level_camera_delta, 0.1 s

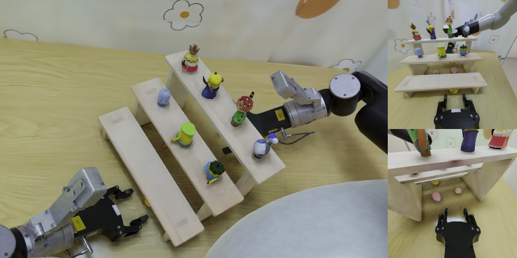R 222 666 447, -85 48 -21, -24 0 97, 51. L 37 678 276, 76 39 51, 55 0 -83, 50. Camera 701, 18 81 56, 98 -22 0

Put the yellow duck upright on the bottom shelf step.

R500500500500500500499 L520504515500500500499
